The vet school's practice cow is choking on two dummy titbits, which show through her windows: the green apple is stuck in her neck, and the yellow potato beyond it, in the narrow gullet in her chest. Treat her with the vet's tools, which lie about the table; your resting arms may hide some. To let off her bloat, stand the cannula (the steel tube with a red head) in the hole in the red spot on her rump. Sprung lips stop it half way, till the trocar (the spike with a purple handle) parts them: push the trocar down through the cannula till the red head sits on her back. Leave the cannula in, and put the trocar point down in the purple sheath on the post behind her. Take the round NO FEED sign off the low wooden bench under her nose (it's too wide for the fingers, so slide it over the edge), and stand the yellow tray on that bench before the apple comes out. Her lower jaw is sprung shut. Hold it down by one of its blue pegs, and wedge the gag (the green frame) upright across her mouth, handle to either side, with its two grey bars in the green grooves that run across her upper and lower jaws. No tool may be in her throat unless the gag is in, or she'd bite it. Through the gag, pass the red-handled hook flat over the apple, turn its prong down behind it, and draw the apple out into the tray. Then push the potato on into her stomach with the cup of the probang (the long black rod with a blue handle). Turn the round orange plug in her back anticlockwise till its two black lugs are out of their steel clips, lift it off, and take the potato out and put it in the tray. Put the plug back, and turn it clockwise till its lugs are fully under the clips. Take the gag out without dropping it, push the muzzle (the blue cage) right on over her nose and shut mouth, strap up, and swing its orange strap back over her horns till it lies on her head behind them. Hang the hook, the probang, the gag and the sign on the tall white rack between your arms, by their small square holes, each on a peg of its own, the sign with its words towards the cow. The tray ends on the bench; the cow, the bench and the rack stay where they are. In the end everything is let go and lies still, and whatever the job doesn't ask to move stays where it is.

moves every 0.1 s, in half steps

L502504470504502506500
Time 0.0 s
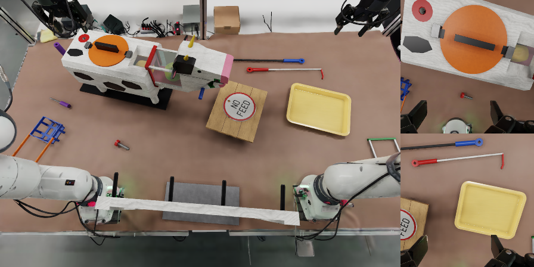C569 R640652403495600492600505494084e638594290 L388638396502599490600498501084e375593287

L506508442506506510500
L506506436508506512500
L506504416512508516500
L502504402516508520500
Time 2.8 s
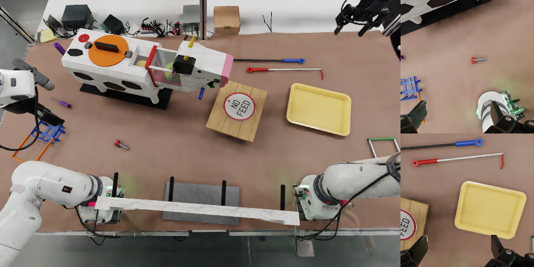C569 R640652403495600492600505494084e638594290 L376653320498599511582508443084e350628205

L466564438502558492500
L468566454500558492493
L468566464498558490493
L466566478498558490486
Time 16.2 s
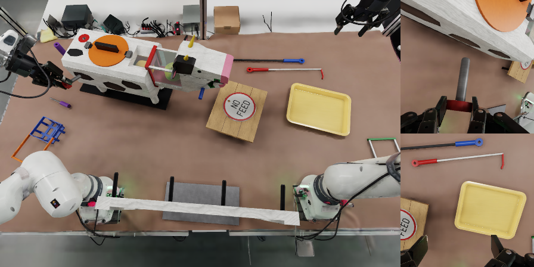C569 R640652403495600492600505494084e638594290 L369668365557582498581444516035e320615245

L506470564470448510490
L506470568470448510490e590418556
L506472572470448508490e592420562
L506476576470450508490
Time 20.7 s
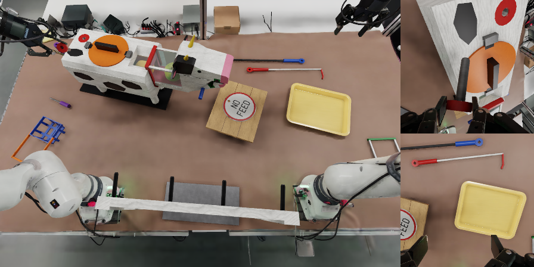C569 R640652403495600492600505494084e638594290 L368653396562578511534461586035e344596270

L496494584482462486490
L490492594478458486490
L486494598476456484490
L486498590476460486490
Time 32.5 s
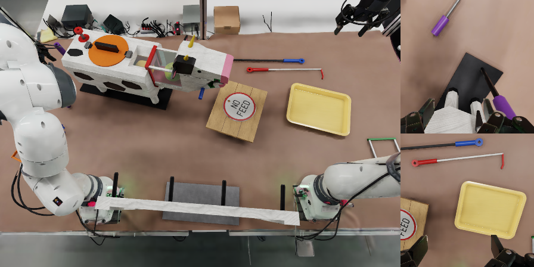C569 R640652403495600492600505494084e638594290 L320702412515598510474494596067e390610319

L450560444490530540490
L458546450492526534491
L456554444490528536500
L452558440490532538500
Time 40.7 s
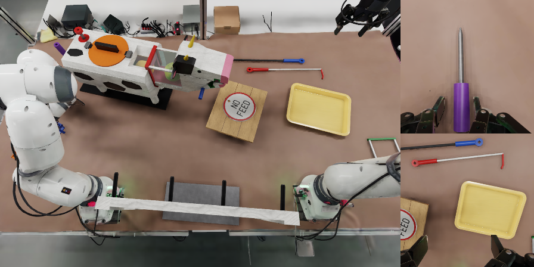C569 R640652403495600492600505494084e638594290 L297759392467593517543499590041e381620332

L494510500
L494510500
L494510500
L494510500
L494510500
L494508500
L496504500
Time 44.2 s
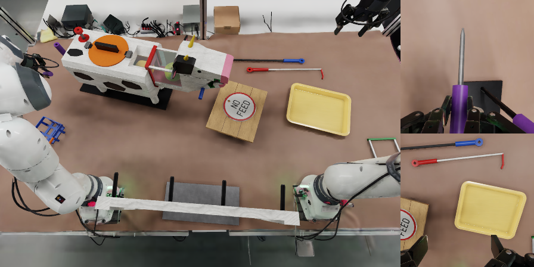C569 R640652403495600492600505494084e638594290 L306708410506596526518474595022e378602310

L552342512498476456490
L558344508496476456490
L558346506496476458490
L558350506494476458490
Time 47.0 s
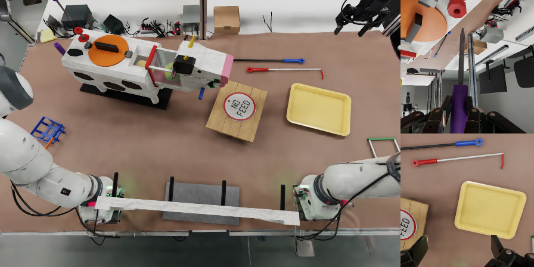C569 R640652403495600492600505494084e638594290 L364627437581544539458497591022e369601308

L500510492494498496490
L500508492494498496490
L500506492494498496490
L500506492494498498490
L500504492494498498490
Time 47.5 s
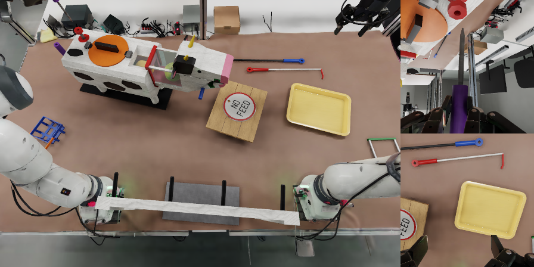C569 R640652403495600492600505494084e638594290 L364628437581544539458498591022e369601308

L500504492
L500502492
L500502492
L500502492
L500502492
L500502494
L500502494
L500500494
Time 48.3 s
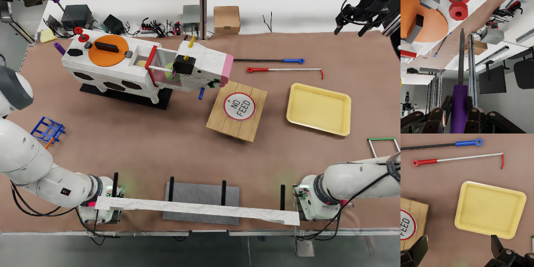C569 R640652403495600492600505494084e638594290 L364629437581544539457499590022e369601308

L502500494
L502500494
L502498494
L502498494
L502498494
L502498494
L502498494
L502498494
L502498494
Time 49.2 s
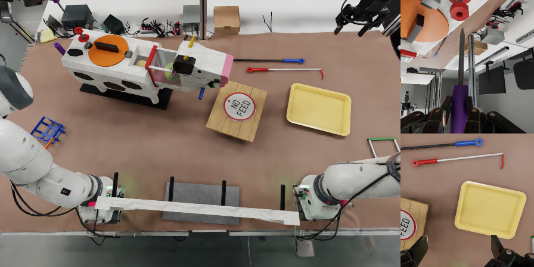C569 R640652403495600492600505494084e638594290 L364629437581544539457500590022e369601308

L502498494
L502498494
L502500494
L502502494
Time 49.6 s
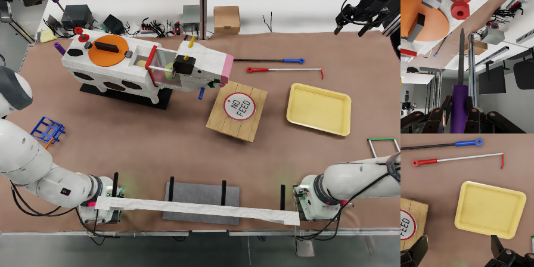C569 R640652403495600492600505494084e638594290 L364628436581544539457500590022e369601308

L502502496
L500504498
L500504498
L500504498
L502514500498500496490
L504522502498498494490
L504522502498498494490
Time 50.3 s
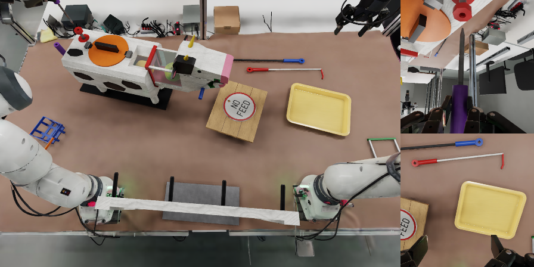C569 R640652403495600492600505494084e638594290 L364630436581544538457502590022e369601308

L502522504
L502518506
L500516508
L500516508
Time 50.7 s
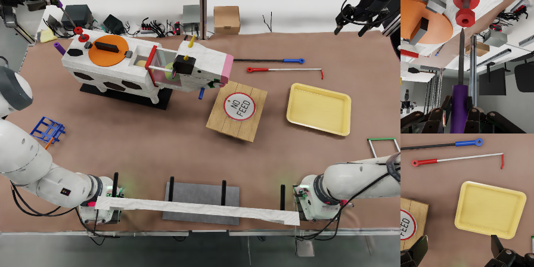C569 R640652403495600492600505494084e638594290 L364633436582543538456504590022e369601308

L500516508
L500516508506500498490
L498512506506500498490
L498508508506500498490
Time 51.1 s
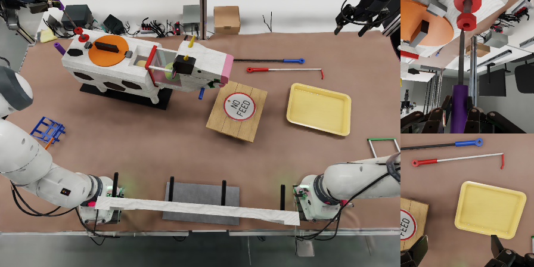C569 R640652403495600492600505494084e638594290 L364635435582543538456506590022e369601308

L498502508508500498490
L498500510508500500490
L498498510508500500490
L498498510508500500490
L498498508508500500490
L498498508506500500490
L498498508506500498490
L498498508506500498490
L498498508506500498490
L498498508506500498490
L498498508506500498490
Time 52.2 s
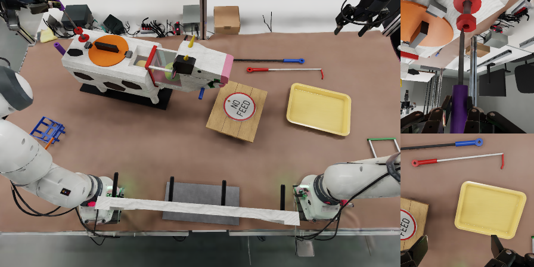C569 R640652403495600492600505494084e638594290 L364635436582543538456505590022e369601308

L498498508506500498490
L498498508
L496500508
L496502506
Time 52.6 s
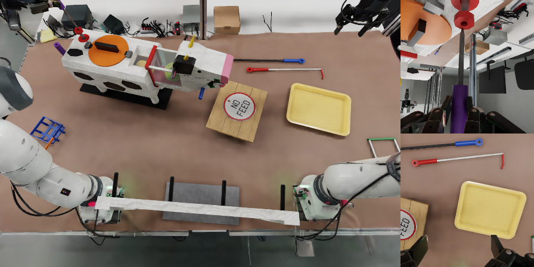C569 R640652403495600492600505494084e638594290 L365635436583541539456503590022e369601308

L496504504
L496504504
L496504504
L496502504
L496502504
L496502504
L496502504
L496502504
L496504504
L494506504500500504490
L494506504
L494506504
L496506502
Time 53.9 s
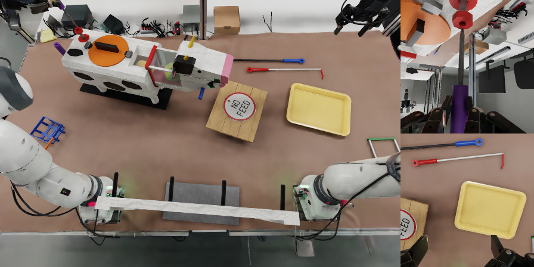C569 R640652403495600492600505494084e638594290 L364635436582541539456503590022e369601308

L496506502
L496506502
L496506502
L496506502
L496506502
L496504502
L496504502
L496502502
L496500502
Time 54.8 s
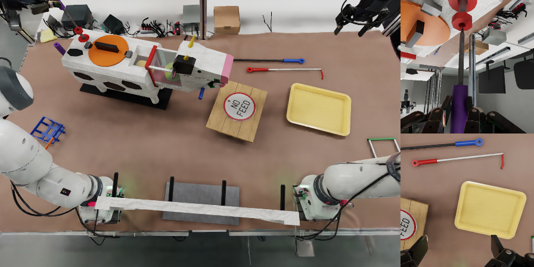C569 R640652403495600492600505494084e638594290 L364636437582541539456502590022e369601308

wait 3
L498504500
L498508500
L498516498
L498522498
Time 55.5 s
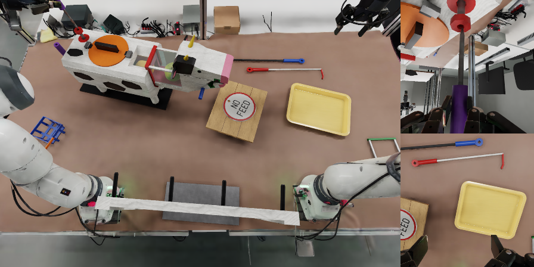C569 R640652403495600492600505494084e638594290 L364636437582542539456502590022e369601309

L498522496
L500524496
L500526494
L500528494
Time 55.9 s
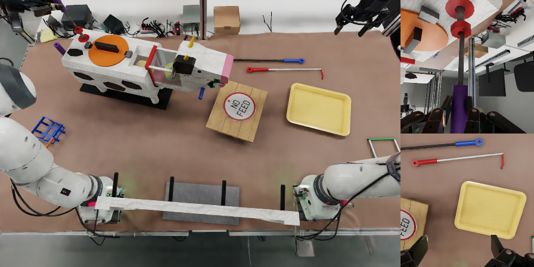C569 R640652403495600492600505494084e638594290 L364639437582543539456502590022e370602310

L500530494
L500532494
L500534496
L502534496
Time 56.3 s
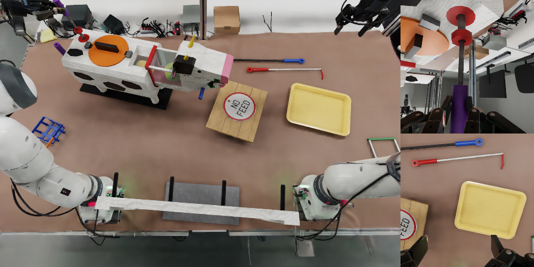C569 R640652403495600492600505494084e638594290 L363643437582543538457503590022e370602311

L502532498
L502532498
L504530500
L504532500
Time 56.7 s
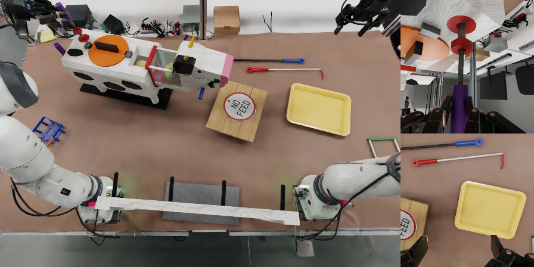C569 R640652403495600492600505494084e638594290 L363647436582544537457503590022e370602311

L504532500
L504532502
L504532502
L504532502
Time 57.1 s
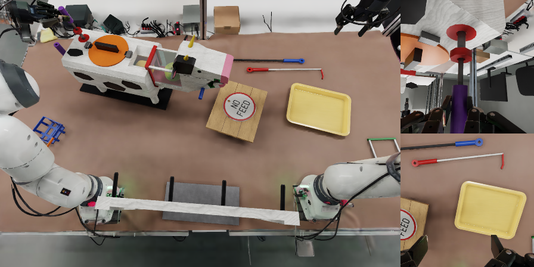C569 R640652403495600492600505494084e638594290 L363651436582544537457503590022e371603312

L504532502
L504532502502496496490
L504532502502496496490
L502532502504496496490
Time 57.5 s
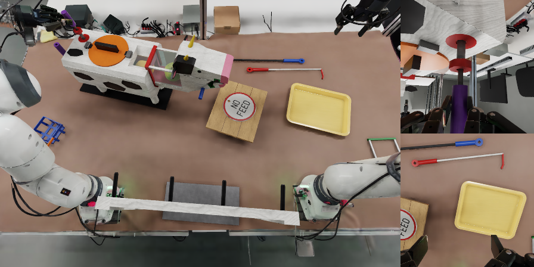C569 R640652403495600492600505494084e638594290 L363655436582544537457503590022e371603313

L504530502
L502530502
L504532502
L504536502
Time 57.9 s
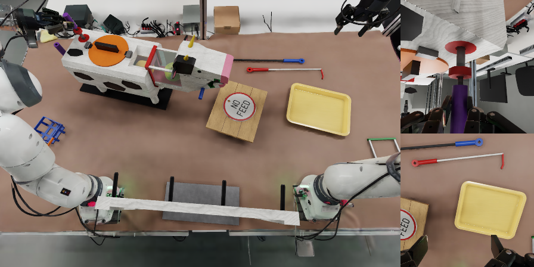C569 R640652403495600492600505494084e638594290 L363658436582543538457502590022e371604313

L504540502
L504542502
L502542502
L502542502
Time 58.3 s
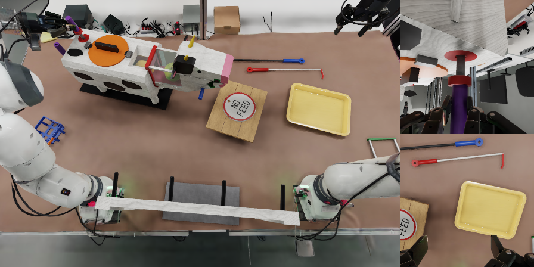C569 R640652403495600492600505494084e638594290 L363661436582542538457502590022e372604314

L502542502
L502550502
L502558502
L502566502
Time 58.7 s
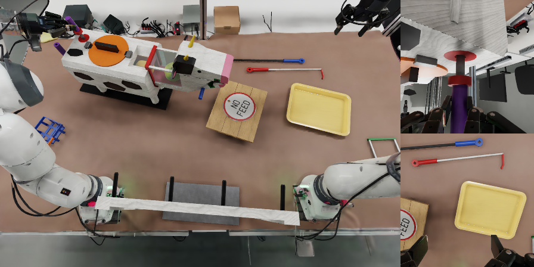C569 R640652403495600492600505494084e638594290 L363662436583541539457502590022e372604314

L502574502
L502580502
L502578502
L500566502
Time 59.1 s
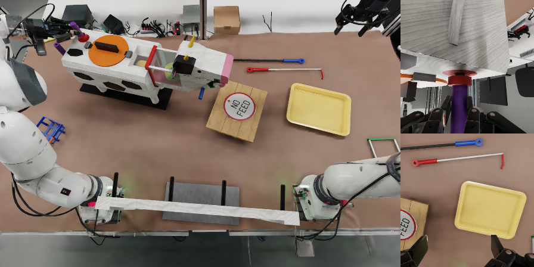C569 R640652403495600492600505494084e638594290 L364669436582542538457502590022e372606316

L498548502
L496538500
L496544500e490502504
L496550500e492504506
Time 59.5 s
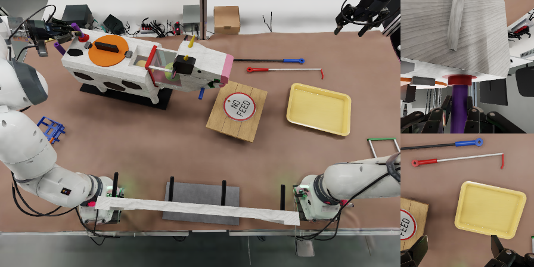C569 R640652403495600492600505494084e638594290 L364670437583541538457502590022e372606317

L496556500
L496560500
L496560500
L496560500
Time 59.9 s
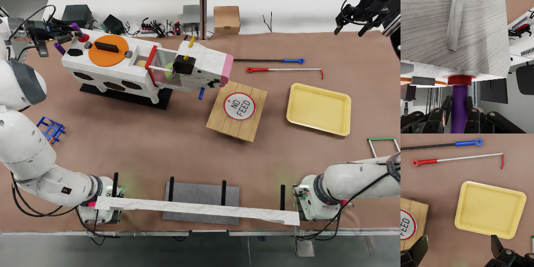C569 R640652403495600492600505494084e638594290 L364670437583540538457502590022e371606317

L496560500496496504490
L496560500496496504490
L496560500496496504490
L496560500496496504490
L496560500496496504490
L496560500496496504490
L496532500496496504490
L496504500496496504490
L496470500496496504490
L496436500496496504490
L496404500498496504490
L496376498
L496360498
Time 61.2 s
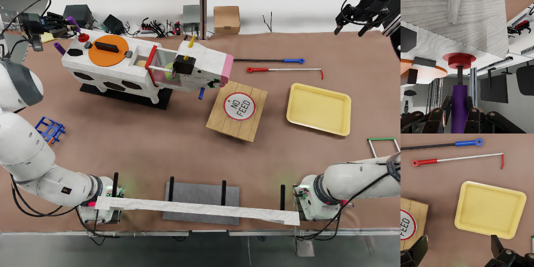C569 R640652403495600492600505494084e638594290 L364660437583541538457502590022e370604314

L496360496
L498366494
L500374494
L476390490
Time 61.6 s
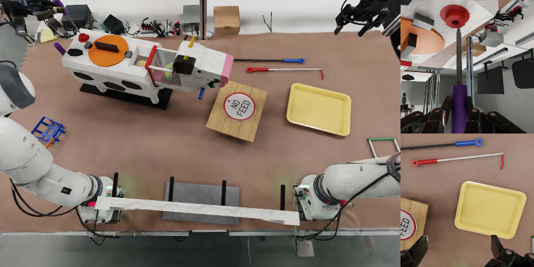C569 R640652403495600492600505494084e638594290 L362641439582540541455500589022e368602310

L452406484494502502490
L428442480492502500490
L408472484492500500490e456526536
L400496494492500500490
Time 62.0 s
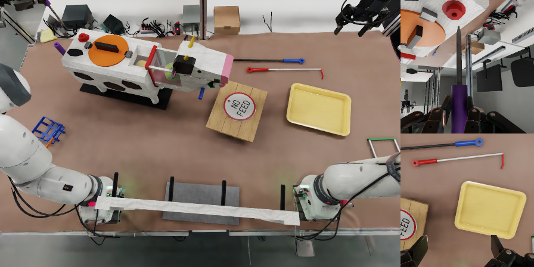C569 R640652403495600492600505494084e638594290 L351631435581542541455500590022e365603312

L432504504494500498490
L438502508
L438498508
L426494506
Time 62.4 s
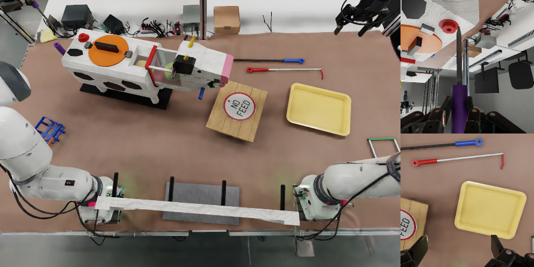C569 R640652403495600492600505494084e638594290 L341632435581542541455501589022e360607317

L442492504
L438508502
L442522502
L452522502
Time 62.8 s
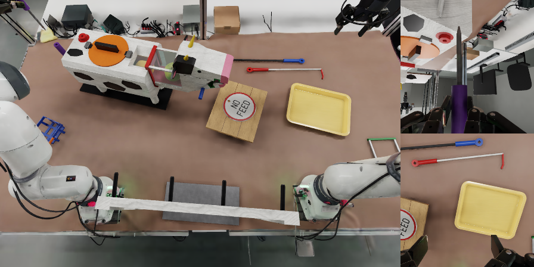C569 R640652403495600492600505494084e638594290 L329635435581543540455501589022e353613322

L466534502
L484536502
L498534502
L506524500
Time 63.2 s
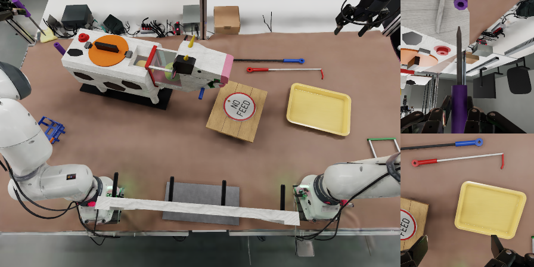C569 R640652403495600492600505494084e638594290 L325642436581544539455502589022e350617325

L506518498
L506514496
L506512494502500494490
L506510494502500494490
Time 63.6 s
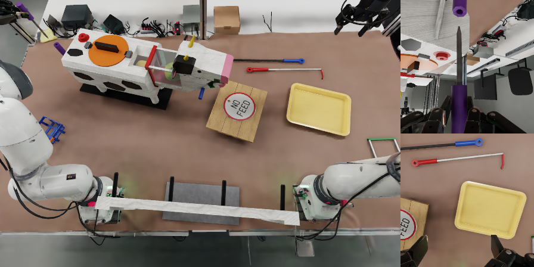C569 R640652403495600492600505494084e638594290 L325646436581544539456503590022e350618326

L508510494
L508510496
L510510496
L510506496e504486486
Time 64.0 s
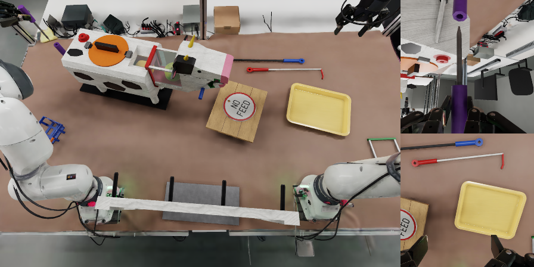C569 R640652403495600492600505494084e638594290 L324648436581544538456503590022e350618326

L510502496
L510498496
L506494490
L504492488
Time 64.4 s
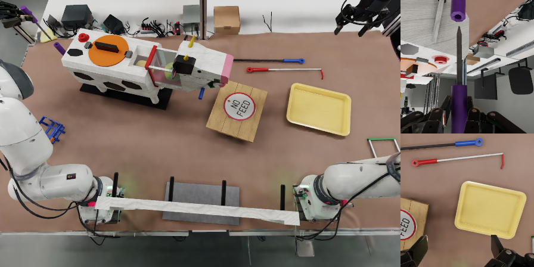C569 R640652403495600492600505494084e638594290 L325650437582543538456503590022e350619326

L504490488
L506488488
L506488488
L506488490
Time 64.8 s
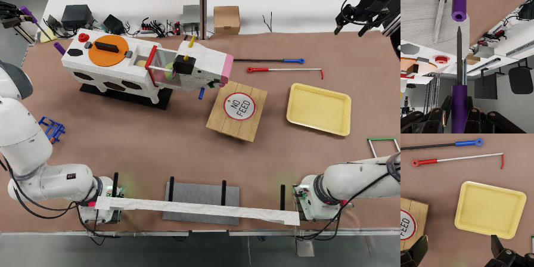C569 R640652403495600492600505494084e638594290 L325650436582542539456503590022e349618326

L504490492
L504494492
L504496494
L504496494
L504494494
L504494494
L504494494
L504494494
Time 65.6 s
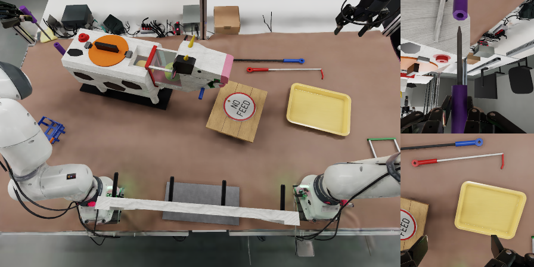C569 R640652403495600492600505494084e638594290 L325649436582542539456503590022e350617325

L502496496
L502498496
hold
hold
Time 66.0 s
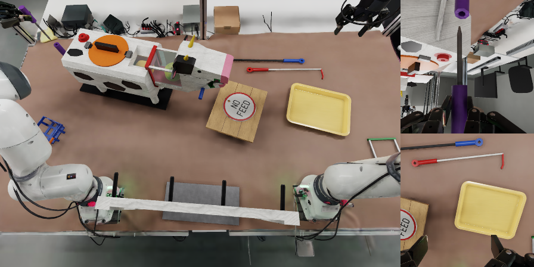C569 R640652403495600492600505494084e638594290 L325648435582542539456503590022e350617324

hold
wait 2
L504510502504502502490
L506516502506504504490
L508516502506502504490
